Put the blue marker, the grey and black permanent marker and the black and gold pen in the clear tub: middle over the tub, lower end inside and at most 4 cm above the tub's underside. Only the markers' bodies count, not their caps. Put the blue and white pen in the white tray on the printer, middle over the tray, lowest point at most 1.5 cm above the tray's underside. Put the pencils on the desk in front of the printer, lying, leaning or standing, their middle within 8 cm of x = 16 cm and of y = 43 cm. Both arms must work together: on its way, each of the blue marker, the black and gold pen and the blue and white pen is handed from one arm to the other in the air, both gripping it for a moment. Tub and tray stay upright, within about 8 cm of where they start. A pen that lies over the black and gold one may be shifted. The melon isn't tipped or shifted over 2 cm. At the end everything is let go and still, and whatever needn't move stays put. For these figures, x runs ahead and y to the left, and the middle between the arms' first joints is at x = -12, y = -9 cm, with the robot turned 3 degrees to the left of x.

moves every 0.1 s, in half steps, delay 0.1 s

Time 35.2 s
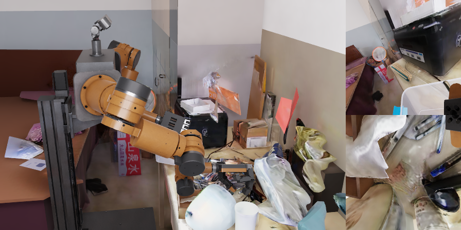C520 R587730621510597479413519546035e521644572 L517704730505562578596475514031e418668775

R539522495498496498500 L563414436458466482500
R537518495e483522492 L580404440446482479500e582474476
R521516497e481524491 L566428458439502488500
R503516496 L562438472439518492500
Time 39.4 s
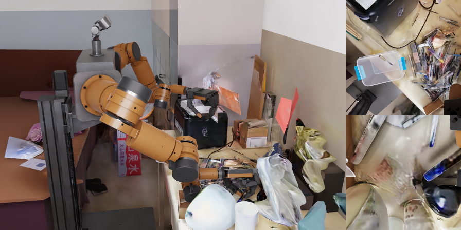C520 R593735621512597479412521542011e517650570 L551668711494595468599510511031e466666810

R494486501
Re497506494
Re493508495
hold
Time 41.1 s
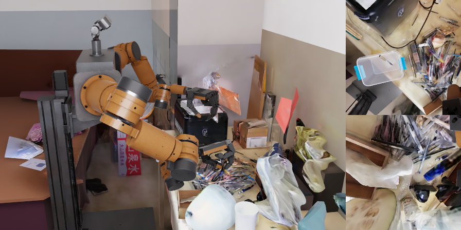C520 R570706644538592490413540529011e517648573 L551667711494595468599510511043e468664811

R452458603509478477500 Le513490510
R452460605509478477500 L499512492e506496503
R452460605509478477500 L500524484
R455464597509478479500 L499534476
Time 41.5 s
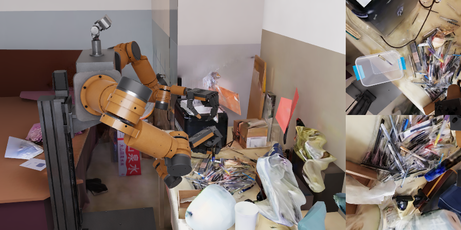C520 R560696667555583505418554518011e508650585 L551669710494595468599510511043e468664811

R460466590507480481500 L498540471
R469474567504486484500 L497534477
R478482546506492489500e454518516 L498528482
R489492523503496494500e473512505 L499516490
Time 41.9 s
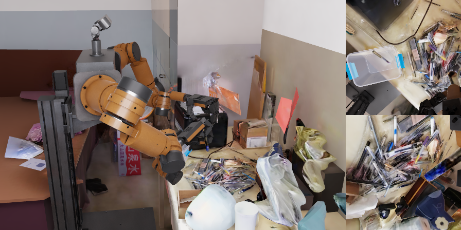C520 R552689684564575516424564511012e498652594 L550677705494595468599510511043e464667806

R498498502 L500504498
hold
hold
hold
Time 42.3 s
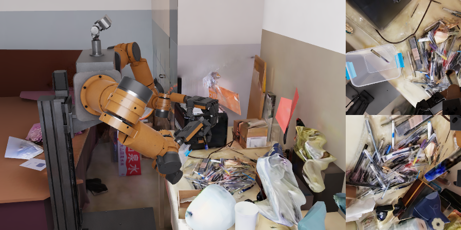C520 R551689685565574518424565510011e495654594 L550678704494595468599510511043e462668804

L500506498
L501510496498502500500
L501520494496502499500
L503528494496502499500
L501532492
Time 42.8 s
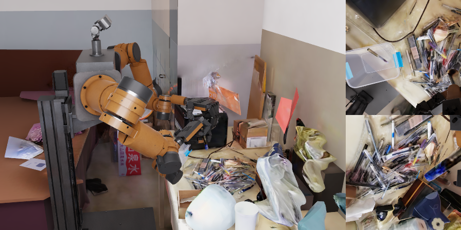C520 R551689685565574518424565510011e495654594 L551681703494594466599510509043e459670802

L499532490
L499524492
L501518496
L500510498
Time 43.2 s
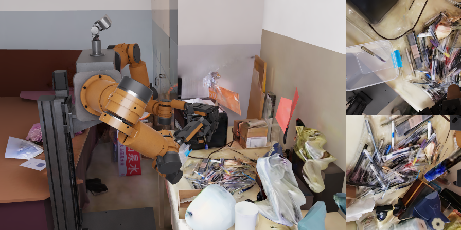C520 R551689685565574518424565510011e495654594 L550687701494594466599510509043e454672798

hold
hold
hold
L500500500500500502493
L500500500500500502493
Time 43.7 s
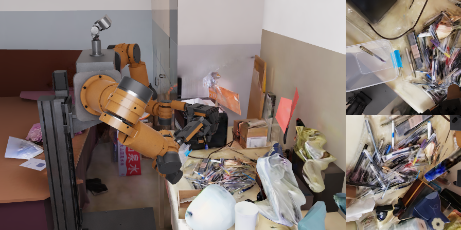C520 R551689685565574518424565510011e495654594 L551688701493594466599511509040e453672797

L500500498498502500487
L500500500500500500493
L500502502502498500487
L498498498498500500487
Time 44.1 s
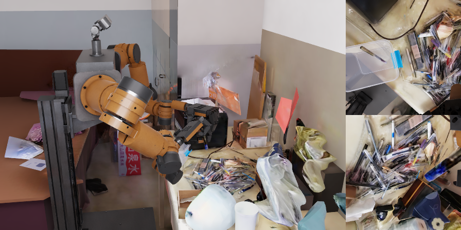C520 R551689685565574517424565510011e495654594 L551688701493594466599511509018e453672797

hold
L500500500500500500495
L500500500500500500494
hold
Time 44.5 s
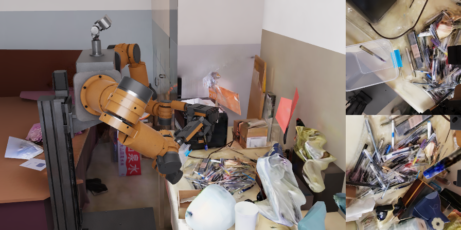C520 R551689685565574517424565510012e495654594 L550688701493593465599511509004e453672797

hold
hold
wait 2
R500500500500500500520
R500500500500500500520
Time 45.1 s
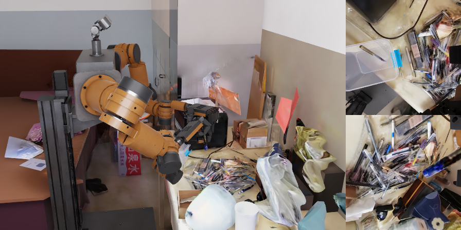C520 R551689685565574517424565510019e495654594 L550688701493593465599511509004e453672797

R500500500500500500505
hold
hold
hold
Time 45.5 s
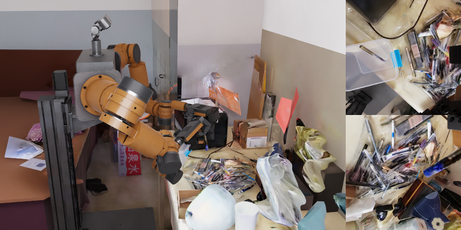C520 R551689685565574517424565510031e495653594 L550688701493593465599511509004e453672797

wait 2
R498500498
R495500489
R494498483
R489498474
R486500466
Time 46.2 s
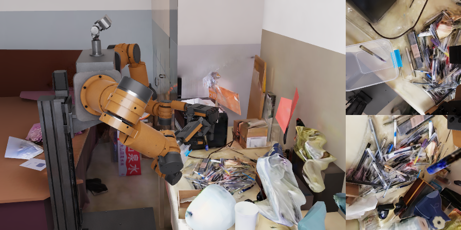C520 R550688682565574518424565510031e498653593 L550687701493593465599511509004e453672797

R487500464
R487500464
R495500479
R501500496
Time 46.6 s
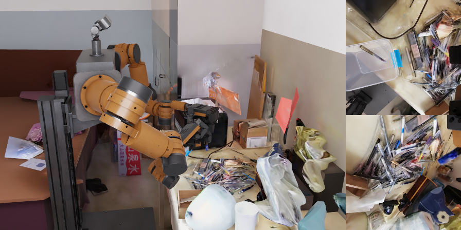C520 R547688675565574518424565510031e503652589 L550687701493593465599511509004e453672797

hold
hold
R509508493499502504500
R518518486497506508500
R534532472494510511500
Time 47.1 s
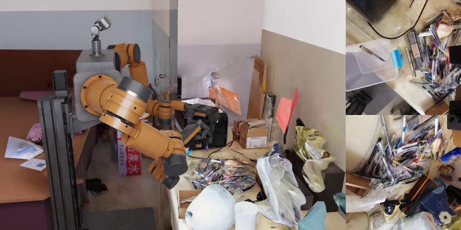C520 R548690674564575516423563511031e504652588 L550687701493593465599511509004e453672797

R545544462496514518500
R561562448493520525500 L506494503504498497500
R573574435490522529500 L509488507509496493500
R583580424492526531500 L494482515515502490500
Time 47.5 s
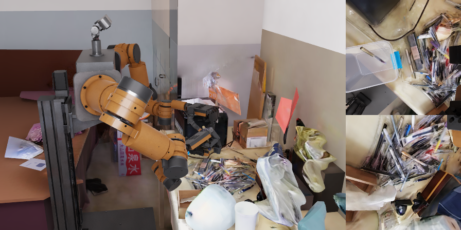C520 R558699666554584506417553517031e506653584 L551687701495594467599509510004e453672797

R587586419491528535500 L483478524524508485500
R579578422492524533500 L464476532531516480500
R574572425494522529500 L446478541536522474500
R560560439495518524500 L433482550538526469500
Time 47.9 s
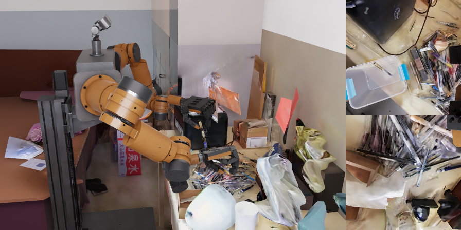C520 R578720647527596491410529532031e511652577 L546682708508599489600493502004e458669809

R547546452495514520500 L424486557539528463500
R530532468498508514500 L417498564534528458500
R519520480499504506500 L412506569530530456500
R509510489 L411530579524528453500
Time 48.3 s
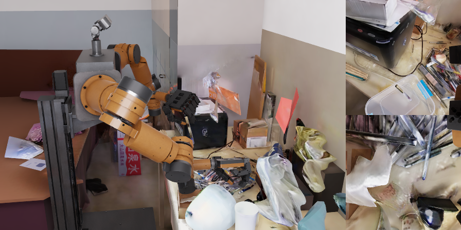C520 R587729638514598486410518540031e513652575 L528679720537592509591466476004e457661832

L416538586519532446500
L427568581515526466500e511420570
L447588570512520483500e509452536
L476574541512506502500
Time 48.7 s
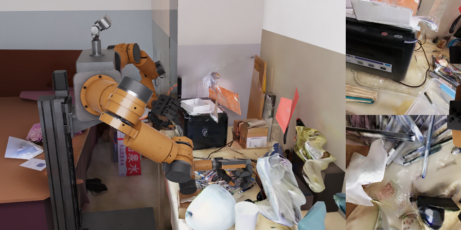C520 R588730637513598486410518540031e513652575 L513687734562578509573447457004e464642852

L495558522513496512500
L500544512510494513500
L501534506510492513500
L501526504510492513500
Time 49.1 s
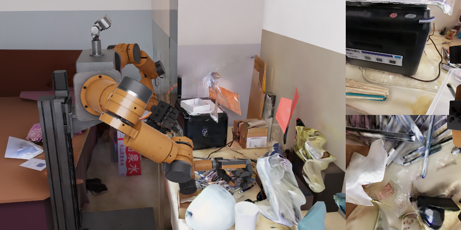C520 R587730637513598486410518540031e512652575 L510702741557580517576456452004e463642853

Re493506495 L502524502510494513500e507506491
Re493508495 L502522500508492513500e508508489
L502520500509492511500
L500518500509494511500
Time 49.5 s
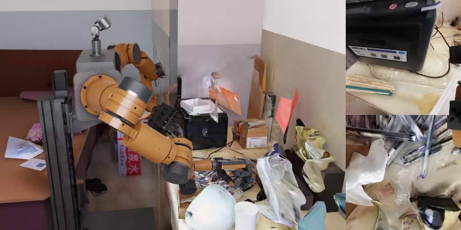C520 R587730637513598486410518540031e512653574 L511707742548583527583468454004e463644851

L500516500507494511500
L498508500503498506500
hold
hold
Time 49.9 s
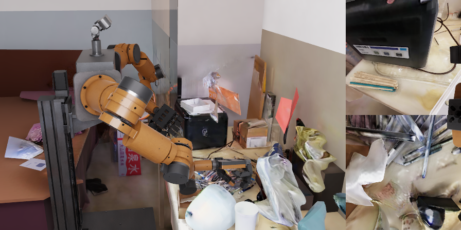C520 R587730637513598486410518540031e512653574 L511710742542585532586475455004e461646850

hold
hold
hold
hold
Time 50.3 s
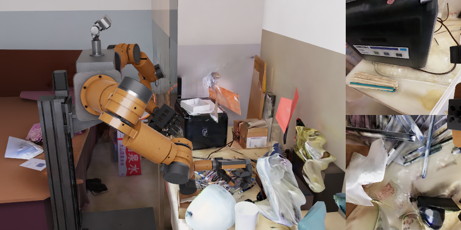C520 R587730637513598486410518540031e512653574 L511710742542585532586475455004e461646850

hold
hold
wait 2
Re516480516
Re530462534
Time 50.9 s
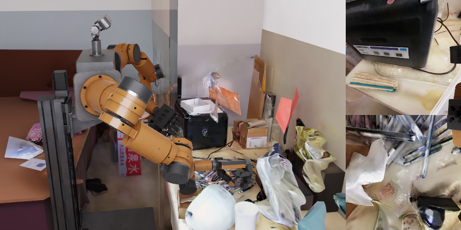C520 R587730637513598486410517541031e512652575 L511710742542585532586475455004e461646850

R504496503e527456544
R504496503e518456549
R502496502e511468538
hold
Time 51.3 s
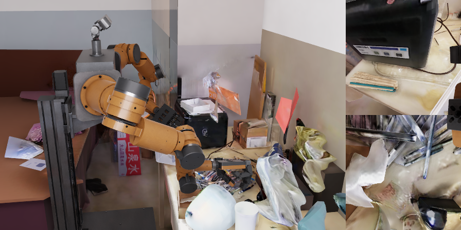C520 R587731637512598486410517541031e517644583 L511710742542585532586475455004e461646850

hold
hold
hold
R509512495 L500494498499496494527
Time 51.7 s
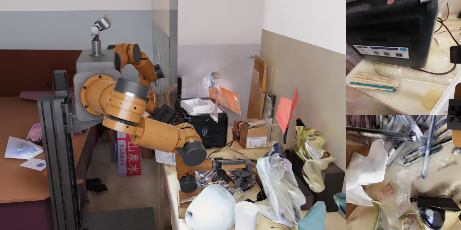C520 R587730637513598486410518540031e517643585 L511710742542585532586475455004e461647850

R519526490502500502500 L501488496495494489527
R519528490 L504476488492488483506
R517524490e474536486 L508464485491480475500
R507520495e472536486 L521448464486470472500
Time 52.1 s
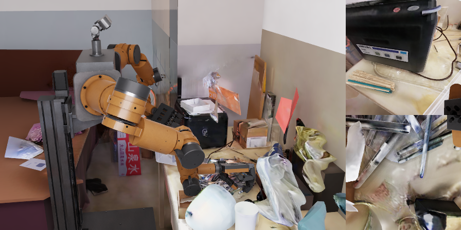C520 R591735635512598487410516540031e514646584 L512705741550580533585462463031e456653845

R501518496 L541430447482464467500e453582399
R500514500 L563420432476464483500e472572377
R500510500 L583412418470466496500
R503506494 L593416421464474515500
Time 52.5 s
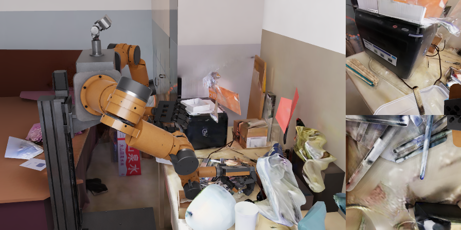C520 R592738635512598487410516540031e510652583 L524689728554576536583444493030e448667825

R507504491 L596422428459484533500
R510504487e493512489 L581432448456492541500
R512504487e494512487 L565444466456498547500
R512506485 L549456480460502547500
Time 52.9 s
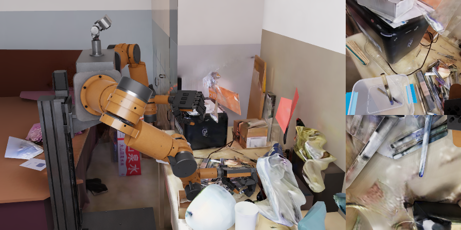C520 R593739633512598487410516540031e509653581 L543675715527595515594471516030e451671801

R512502485 L538462487462506545500
R510502487 L529470494471506537500
R509500489 L522476499480504530500e569468515
R507500493 L514486502487502521500
